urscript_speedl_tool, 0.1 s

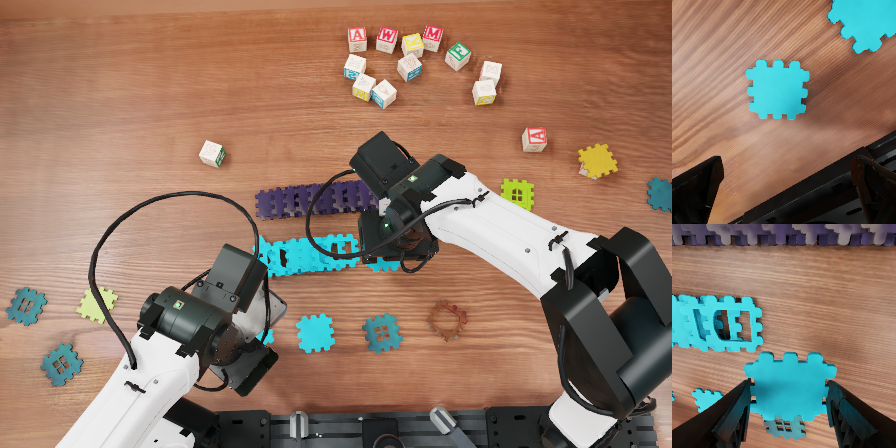R 48 825 226, -19 98 -3, 98 19 9, 52. L -165 813 80, 0 100 0, 77 0 -64, 79. Camera 887, -3 95 31, 100 3 0

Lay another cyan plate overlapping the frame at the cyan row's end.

speedl(in_tool([0.013, -0.018, 0.023, 0.03, 0.04, 0.03]), a=5) # right
rq_move(126) # right
speedl(in_tool([0.002, 0.003, 0.000, 0.00, 0.04, 0.01]), a=5) # left
rq_move(42) # left
